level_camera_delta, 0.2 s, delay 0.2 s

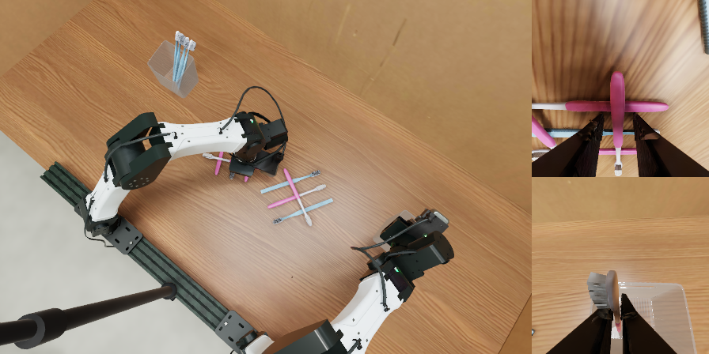R 364 814 96, 49 67 57, 75 1 -66, 5. L -57 932 286, -10 99 2, -24 0 -97, 35. Camera 946, 1 97 26, 100 -1 0

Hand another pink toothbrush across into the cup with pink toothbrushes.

R500500500500500500519 L499503498500500501465
